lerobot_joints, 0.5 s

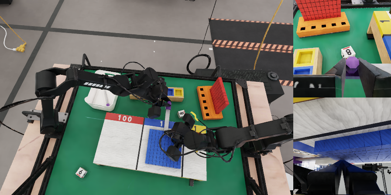R joints 11 88 45 0 26 23, 2 -58 113, 31 73 -61, -92 40 1, 0. L joints 21 114 74 3 20 14, 139 -60 117, -4 -82 -57, -100 5 0, 16. Camera -198 21 824, 45 3 -89, 9 -100 2
{"right_j1.pos": 11.0, "right_j2.pos": 88.3, "right_j3.pos": 45.1, "right_j4.pos": 0.0, "right_j5.pos": 25.5, "right_j6.pos": 23.0, "right_grip.pos": 0, "left_j1.pos": 21.4, "left_j2.pos": 113.8, "left_j3.pos": 73.8, "left_j4.pos": 2.6, "left_j5.pos": 19.5, "left_j6.pos": 14.4, "left_grip.pos": 20}

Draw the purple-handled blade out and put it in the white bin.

{"right_j1.pos": 11.1, "right_j2.pos": 88.9, "right_j3.pos": 44.8, "right_j4.pos": -0.4, "right_j5.pos": 25.3, "right_j6.pos": 23.2, "right_grip.pos": 0, "left_j1.pos": 25.1, "left_j2.pos": 116.3, "left_j3.pos": 77.9, "left_j4.pos": 0.1, "left_j5.pos": 22.0, "left_j6.pos": 17.5, "left_grip.pos": 0}
